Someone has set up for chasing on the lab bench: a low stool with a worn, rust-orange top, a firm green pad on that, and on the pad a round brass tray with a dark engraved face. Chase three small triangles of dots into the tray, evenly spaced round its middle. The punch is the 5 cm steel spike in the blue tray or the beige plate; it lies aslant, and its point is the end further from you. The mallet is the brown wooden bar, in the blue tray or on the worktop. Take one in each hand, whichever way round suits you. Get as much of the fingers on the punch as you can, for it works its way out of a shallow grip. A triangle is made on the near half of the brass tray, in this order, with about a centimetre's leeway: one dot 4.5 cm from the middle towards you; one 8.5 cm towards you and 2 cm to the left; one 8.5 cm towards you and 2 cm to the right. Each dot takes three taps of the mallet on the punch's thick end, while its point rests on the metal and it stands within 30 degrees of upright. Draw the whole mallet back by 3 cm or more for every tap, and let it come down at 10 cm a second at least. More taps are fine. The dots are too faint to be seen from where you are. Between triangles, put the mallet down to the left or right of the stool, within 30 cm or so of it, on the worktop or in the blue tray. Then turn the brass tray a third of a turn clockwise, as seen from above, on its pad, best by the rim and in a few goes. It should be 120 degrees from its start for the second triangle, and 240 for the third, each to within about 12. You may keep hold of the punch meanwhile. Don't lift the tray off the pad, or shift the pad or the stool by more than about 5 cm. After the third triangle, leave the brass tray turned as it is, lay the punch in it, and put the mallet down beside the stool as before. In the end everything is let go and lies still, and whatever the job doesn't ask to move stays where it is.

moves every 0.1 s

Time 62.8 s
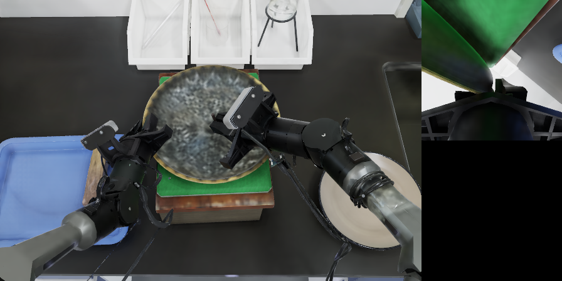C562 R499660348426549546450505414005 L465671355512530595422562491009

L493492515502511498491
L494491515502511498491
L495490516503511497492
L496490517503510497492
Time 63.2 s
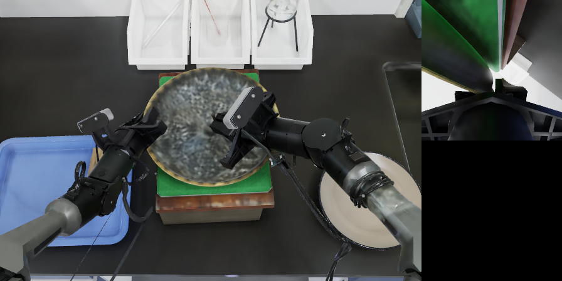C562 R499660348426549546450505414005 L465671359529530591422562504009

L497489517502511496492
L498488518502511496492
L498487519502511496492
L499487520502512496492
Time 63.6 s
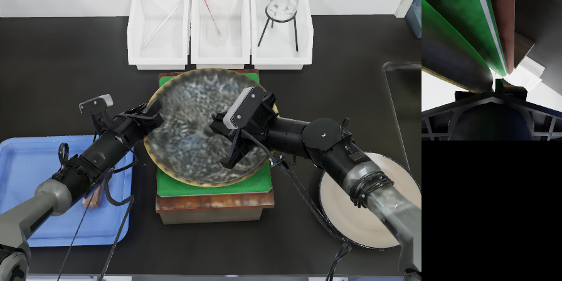C562 R499660348426549546450505414005 L466671364542530586423562516009

L503485522503515496492
L506482524503517495492
L508480525503518495492
L508478525504518495492
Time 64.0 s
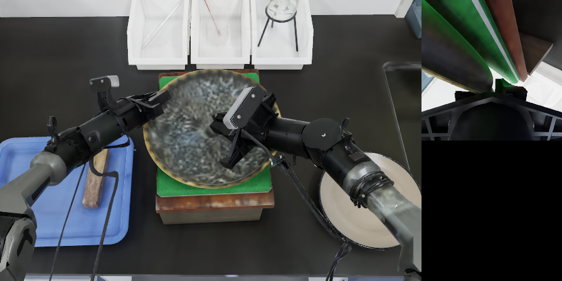C562 R499660348426549546450505414005 L472671371564530571431562537009

L500477520503509494524
L494477514503501494524
L476465515503491493516
L461452519502485491500
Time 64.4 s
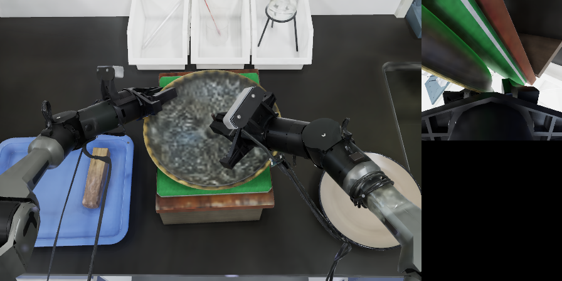C562 R499660348426549546450505414005 L472671373571531563434560546030

L453456504501472490500
L453461486501462490500
L459468478503460491500
L468475477503463491500
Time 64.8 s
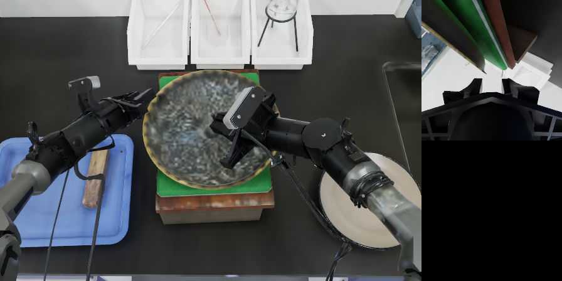C562 R499660348426549546450505414005 L462667368554532578425560528030

L476477480503469492500
L479479482503472492500
L481481483503475493500
L482483484503477493500
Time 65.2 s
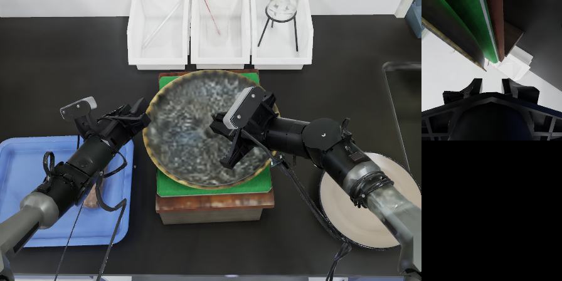C562 R499660348426549546450505414005 L458666360530531590419559507030

L484485484503478494500
L485487483503479494500
L486489481502479495500
L487489480502479495500
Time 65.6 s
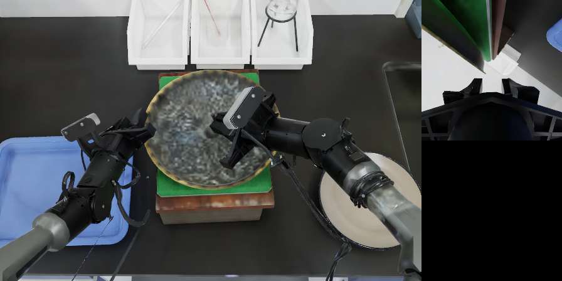C562 R499660348426549546450505414005 L458667353515532594419558493030

L489489476502477496500
L490491473502475496500
L493492468502472497500
L495494464502469497500
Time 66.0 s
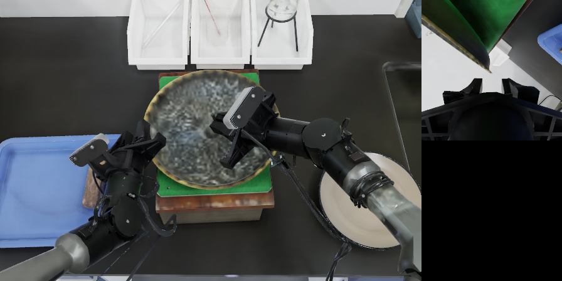C562 R499660348426549546450505414005 L460665344494529596422559477030

L493495474501477498500
L490497486500485498500
L492500496499493499500
L495501499499497499500
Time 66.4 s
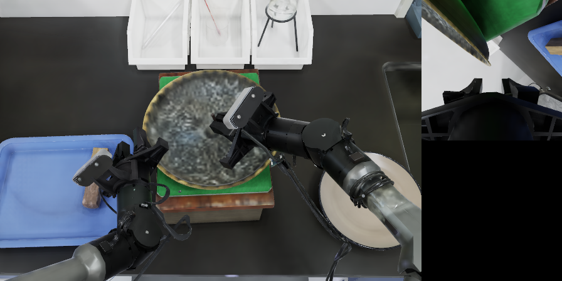C562 R499660348426549546450505414005 L459663340479528594427560467030

L497501499
L497501499
L498501500
hold
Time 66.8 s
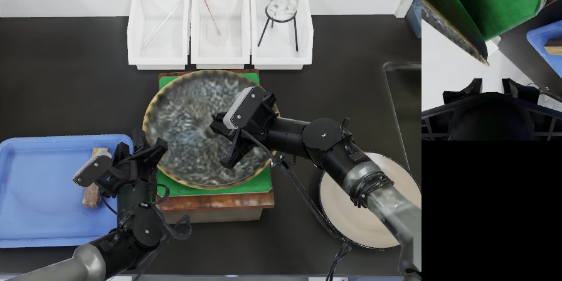C562 R499660348426549546450505414005 L459664340479528594428560466030

hold
hold
L506506500
L514512500
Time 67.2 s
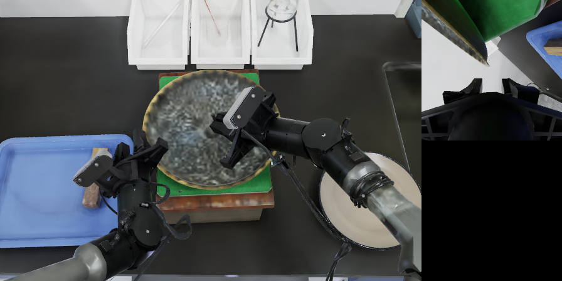C562 R499660348426549546450505414005 L459664340479528593428560465030

L518516503
L519517505
L514512505501499498493
L510506503502499499493
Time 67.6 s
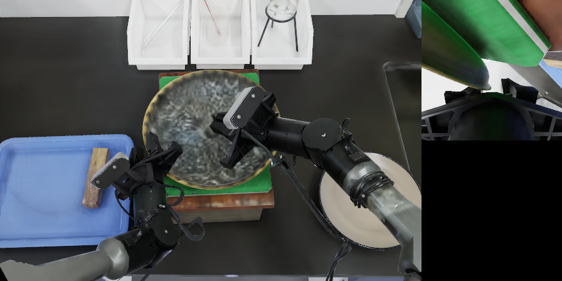C562 R499660348426549546450505414005 L464670341478530593428559464028

L506501502502500499472
L503499501502500499475
L498498510502507499489
L492500519502515500492
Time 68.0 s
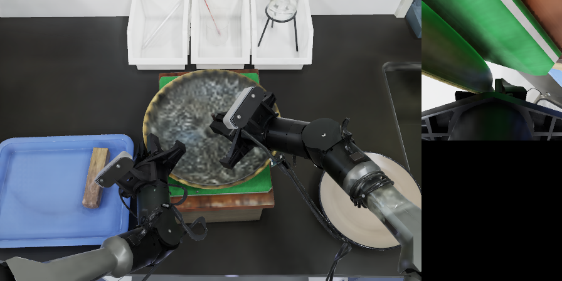C562 R499660348426549546450505414005 L466670343482528594427560468008

L493499525502520500492
L492499526501522500492
L494497523501520500492
L495497521501518500492
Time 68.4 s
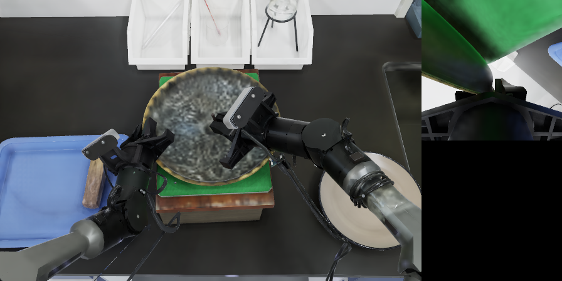C562 R499660348426549546450505414005 L464670352505527596422562487008

L497495518502517499492
L499494517502516499492
L502493517502516498492
L503492519502515498492
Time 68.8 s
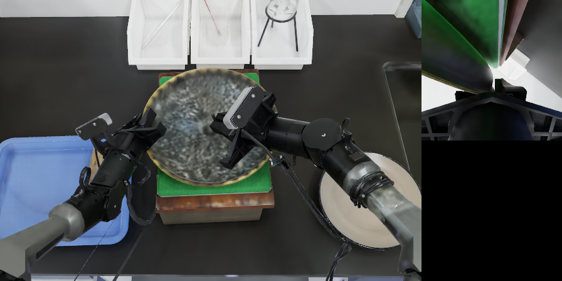C562 R499660348426549546450505414005 L464670358522527594422562500008

L504491519502515498492
L505490519502515498492
L506489520502516497492
L506488521503517497492
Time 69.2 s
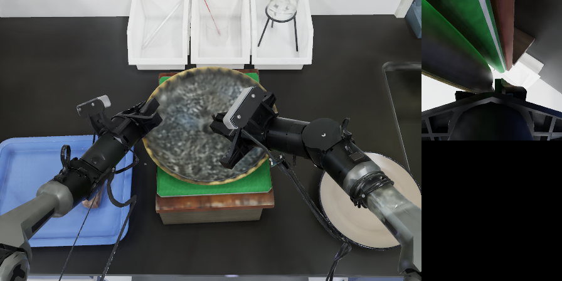C562 R499660348426549546450505414005 L465670365541527587424562517008

L509486523503519497492
L511484525503521497492
L514481526504522496492
L515478526504523496492
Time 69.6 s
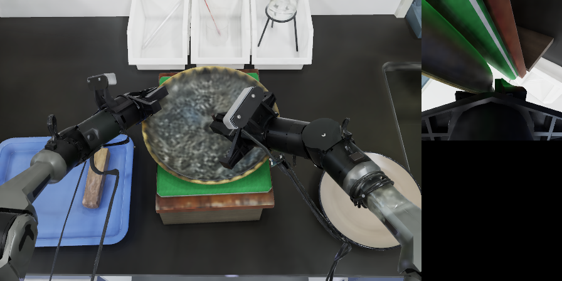C562 R499660348426549546450505414005 L471670373564527572431562537008

L508478518504514496524
L500478511503505495524
L492473509503498494517
L488464512502494491500
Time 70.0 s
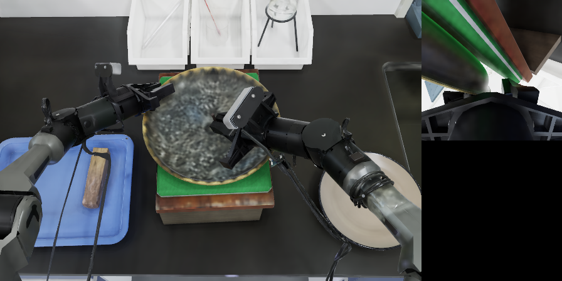C562 R499660348426549546450505414005 L472671376572529563435559547030

L481453518502493490500
L475443523503493490500
L479449519503493490500
L486460512502493490500
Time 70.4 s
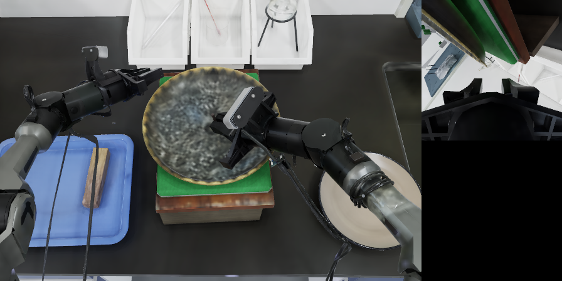C562 R499660348426549546450505414005 L466664381572528564435559547030

L492469508502494490500
L497471506502494490500
L496470507503494490500
L496469507503493490500
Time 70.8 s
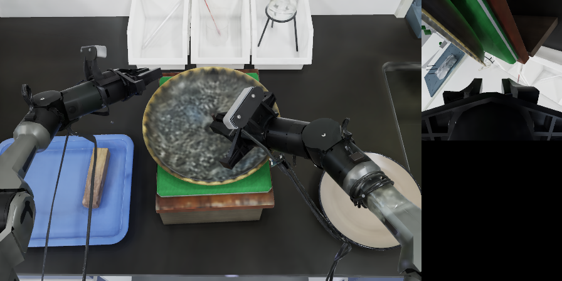C562 R499660348426549546450505414005 L466664380572528563435560547030

L496470507503493491500
L496474506502494492500
L496481505502495494500
L497489504501497496500
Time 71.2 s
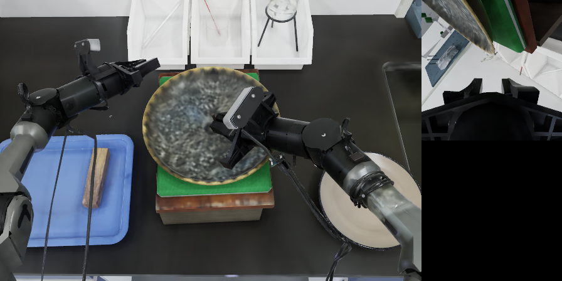C562 R499660348426549546450505414005 L465658382571522567437563546030

L498496503
hold
hold
hold
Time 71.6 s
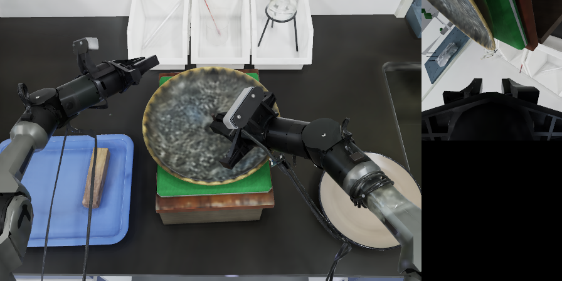C562 R499660348426549546450505414005 L465657382570521568438564545030

hold
L489506486501491505500
L478511473502483509500
L463520454502475518500
L454526443502471526500
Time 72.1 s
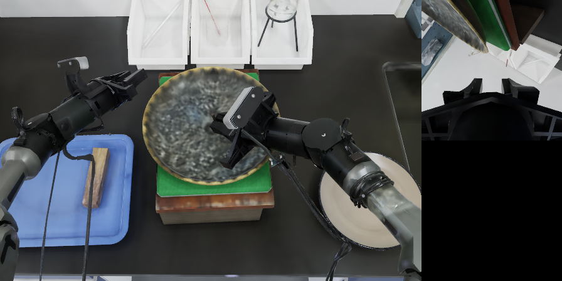C562 R499660348426549546450505414005 L458659375556525579426558534030

L451535438497473533507
L452543437492477536507
L457554442483486536514
L462564446476492534511
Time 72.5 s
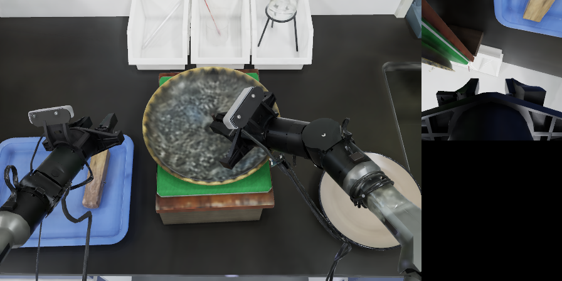C562 R499660348426549546450505414005 L439670350513548587403524501044

L468572453468498528519
L474570463468501524515
L484558473472506516508
L492555481473510510505
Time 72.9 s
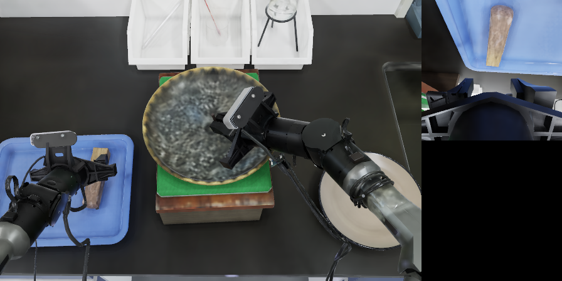C562 R499660348426549546450505414005 L431685338499572569400505493061

L494555488472511507500
L495542494480509506500
L495529497488507506500
L495519499494505506500
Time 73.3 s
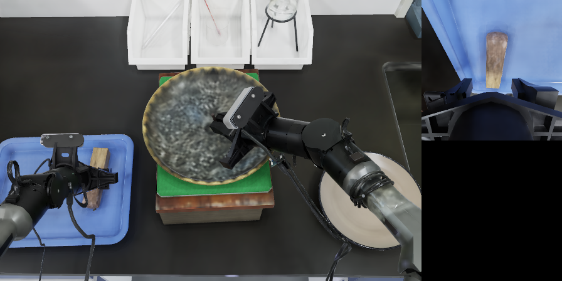C562 R499660348426549546450505414005 L431694335502585553400504499065

L495516500496504505500
L495516500496504505500
L495516499496504505500
L496513499497503505500
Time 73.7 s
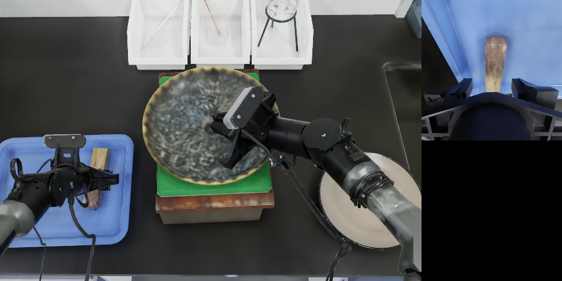C562 R499660348426549546450505414005 L431696335502586550400503499065

L496507500499503504500
L498503501
hold
hold
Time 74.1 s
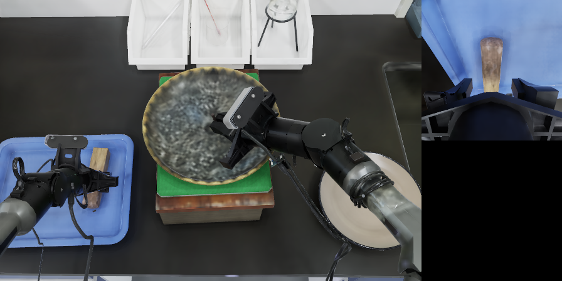C562 R499660348426549546450505414005 L430698335500587549400499502065

hold
hold
hold
hold
R495507496498499499496 L500509503
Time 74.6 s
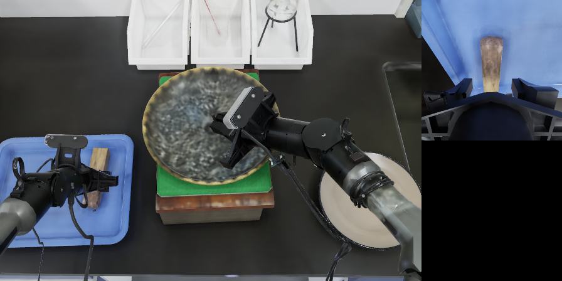C562 R499660348426549546450505414005 L430698335500587550400499502065

R491514492496497499496 L500517507
R487520488495496498496 L500523510
R484526486494495497496 L501525510
R488525489494496497496 L501521508
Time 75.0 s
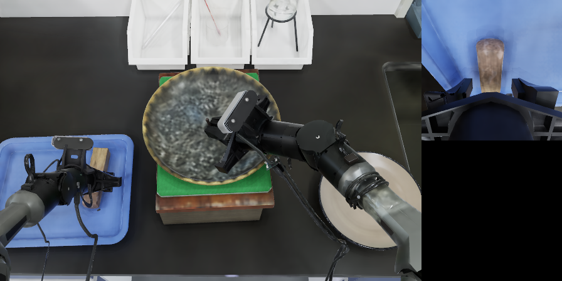C562 R495662345424550543453504412005 L430706338500587549400498503065

R493521493495498497496 L501517506
R497517495496499498496 L501509503501499499460
R499514497497499498496 L501503502501499499460
R499514497497499498496 L501500501501499499460
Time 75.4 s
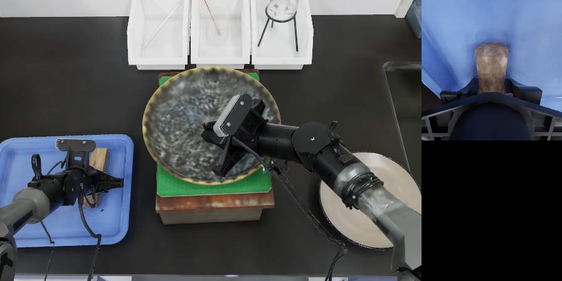C562 R494663344424551541454503411005 L430709339500587549400499503035

R499514497497500498496 L501499500501499499465
R499512497 L501499500501499499465
R500507498 L501499500501499499465
R500503500
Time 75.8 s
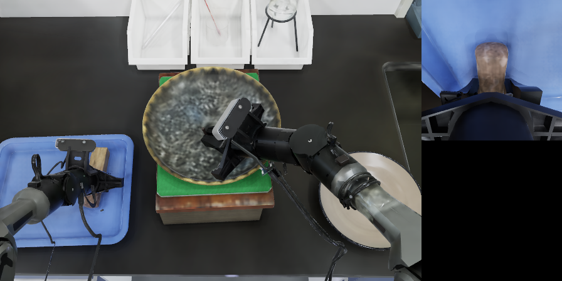C562 R494666344425553540454501411005 L430709339500587550400499503036

hold
L501484499503499499490
L501469499507500499490
L506448500510501498490
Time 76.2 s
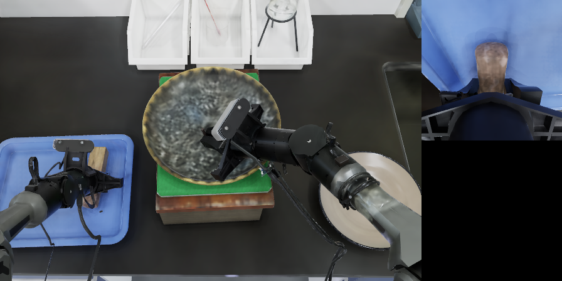C562 R494666343425553539454501411005 L430707338501586552400499502036

L510432502512503498490
L517422502511505497490
L522416503510506496490
L529414503508509495490
